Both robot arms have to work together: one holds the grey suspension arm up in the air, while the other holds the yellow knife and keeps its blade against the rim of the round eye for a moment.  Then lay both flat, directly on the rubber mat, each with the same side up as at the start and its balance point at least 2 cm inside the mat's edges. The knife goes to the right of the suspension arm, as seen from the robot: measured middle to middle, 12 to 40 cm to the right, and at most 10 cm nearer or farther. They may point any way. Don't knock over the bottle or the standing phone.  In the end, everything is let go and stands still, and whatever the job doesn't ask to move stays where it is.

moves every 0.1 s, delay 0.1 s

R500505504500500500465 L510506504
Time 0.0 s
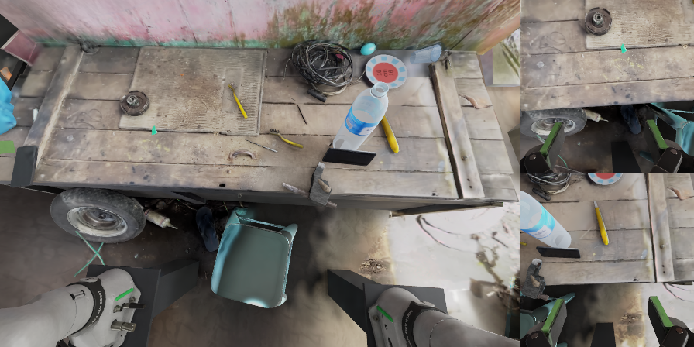C574 R617583279502586550600500496091e596543130 L366590292504589545600500492091e373541144

R500510508500500500465 L520513509
R500515512499500500469 L530518513499501500500
R500515513499500500480 L530519513
R500513512499500500491 L527515511500501500500
R500513511 L527516510500501500500
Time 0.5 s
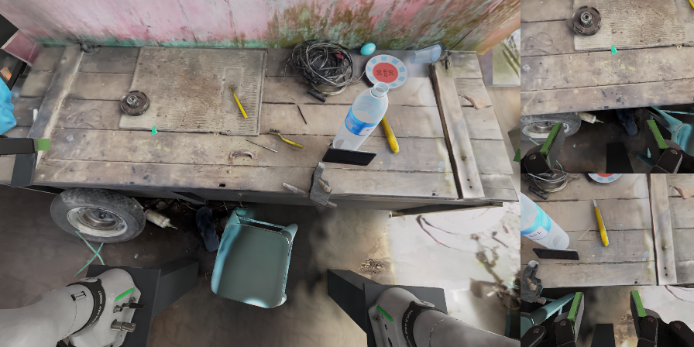C574 R617589284502587549600500496057e597539134 L378598297504590544600501490091e372537149

R499514512 L529517510
R499513512 L529517510500501500500
R500514512 L529516509500502500500
R500514511 L529516508
R500514511499500501500 L530515508
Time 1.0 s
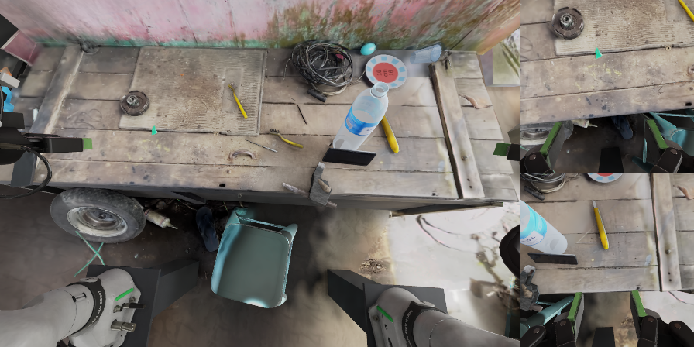C574 R618597290503587549600500496057e598533141 L393607301505590544599500488091e372530158

R499514512 L530516508499501499500
R500513513 L531515506
R499513512 L530515506
R499513511499500500500 L531515505500501500500
R499514511 L531515505
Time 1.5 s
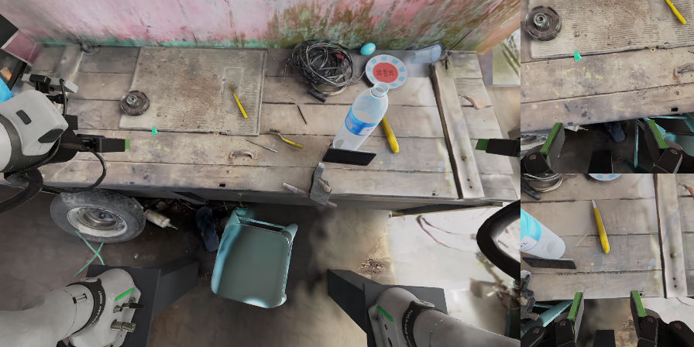C574 R618604295502588548600500496057e599527149 L408615304506590543599500486091e374524168

R500513512 L531514504499501500500
R500513512 L531514504500502500500
R499513512 L531514503
R499513512499500501500 L531514502500501500500
R500514512 L531514501499502501500
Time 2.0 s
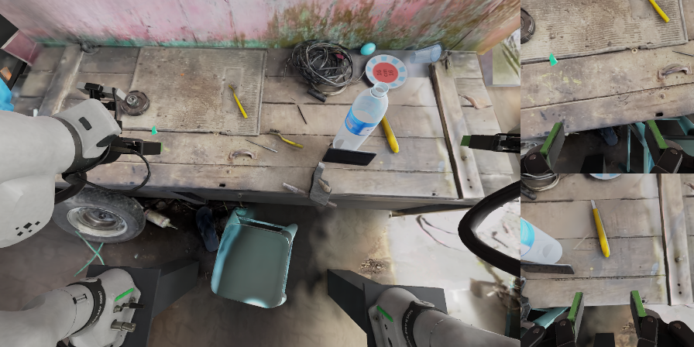C574 R617611301502588547600500496057e601523159 L425623305507591542599500483091e378520179

R500513513 L531512502
R499513512 L530513501500502500500
R499513512 L530513500
R500513512499500500500 L531513500500501500500
R500514511 L532513499500502500500
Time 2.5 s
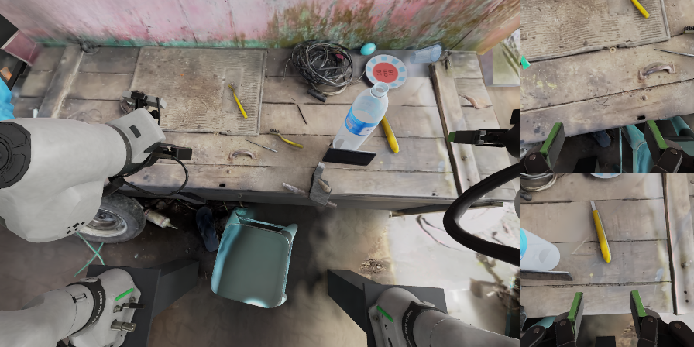C574 R618618306502589546600500495057e602519170 L441629305508591541598500480091e384518190

R500514512 L532512499
R500513512 L531512498500502500500
R500513511499500500500 L531511497
R500513512 L531511497499501500500
R499514512 L531512497499502501500
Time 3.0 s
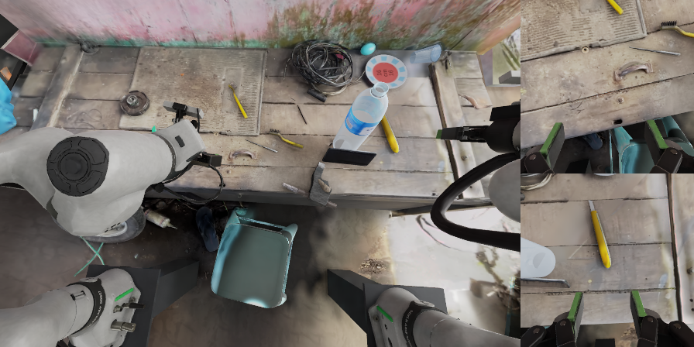C574 R618625312503590544600499495057e603517181 L457635303510591540597500477091e389517201

R499514512 L532512496
R500514511499499501500 L531511495500501500500
R500514512 L532511494
R500513511 L532511494500502500500
R500514511 L532510496
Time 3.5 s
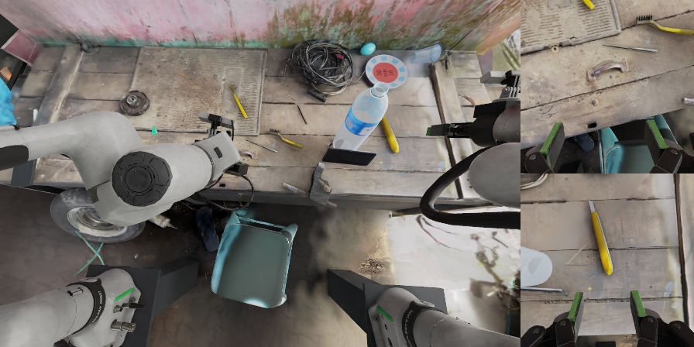C574 R618632317502590543600500496057e603516192 L474641299511591539596500473091e390519216

R500514511 L532510496499502500500
R500514511499500500500 L532510494
R499515511 L531510495500501500500
R500514511 L532511495501501500500
R500514511500499500500 L532511494500502501500
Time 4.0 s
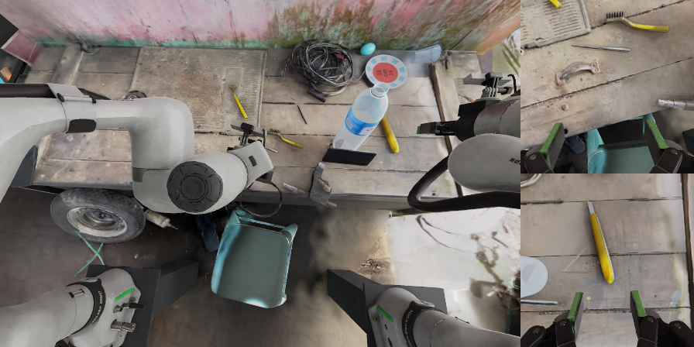C574 R617640322502591542600500496057e602517204 L490647296512592538595499470091e390525236

R500515511500497500500 L532511495
R500514512501496500500 L532510496500501500500
R500514511501496500500 L531511494500502500500
R500515510500496500500 L531511495
R499515511500496501500 L533510495500502500500
